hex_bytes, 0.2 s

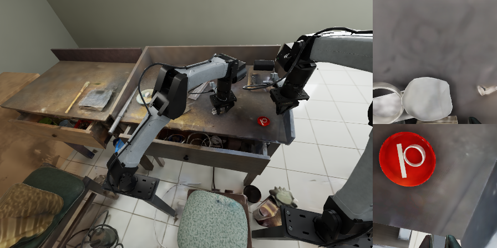R 303 460 387, 0 100 -2, 100 0 3, 9. L 104 543 486, 1 100 0, 98 -1 21, 37. Camera 559, -10 79 61, 99 12 0

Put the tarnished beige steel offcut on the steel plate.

800800800800800800E9A7FE8007F88008008009F0
